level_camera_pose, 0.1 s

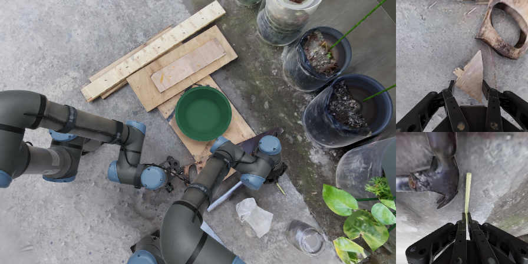R 341 1177 -14, 29 86 -41, 81 0 58, 5. L -156 1176 -3, -1 100 1, 64 1 -77, 59. Camera 1202, 0 99 17, 100 0 0
R585794247529586459581500558005 L461794249499600501564501423059

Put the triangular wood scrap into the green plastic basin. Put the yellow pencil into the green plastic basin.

R585788247529587459581500558000 L461779254499600501564501423019
